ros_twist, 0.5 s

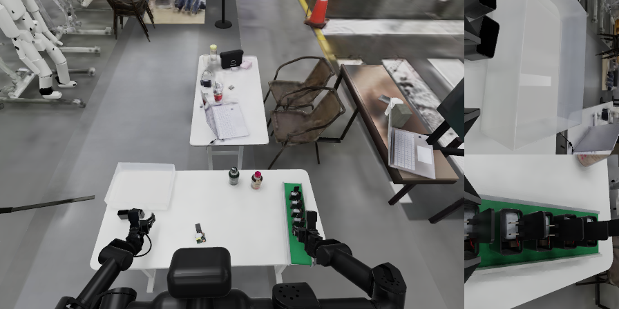R 406 -451 102, 62 -5 -78, -9 -100 -1, 56. L 502 342 86, 86 5 -51, 6 -100 0, 70. Camera -62 -56 1307, 62 -4 -78, -3 -100 3

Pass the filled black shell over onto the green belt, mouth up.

right_twist: {linear: {x: 0.000, y: 0.001, z: 0.000}, angular: {x: 0.00, y: 0.00, z: 0.00}}
right_gripper: {position: 0.020}
left_twist: {linear: {x: 0.001, y: 0.000, z: 0.002}, angular: {x: 0.00, y: 0.00, z: 0.00}}
left_gripper: {position: 0.070}
